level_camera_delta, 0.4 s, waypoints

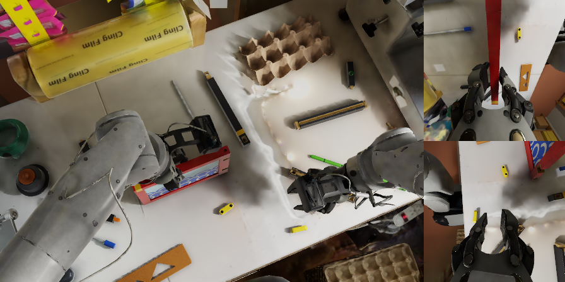R 182 1002 184, -71 67 -21, -27 1 96, 29. L -72 912 226, 24 97 10, 38 0 -93, 19. Camera 1063, 0 95 30, 100 0 0

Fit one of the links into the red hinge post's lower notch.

R557512453507506479501 L500500500500500500485
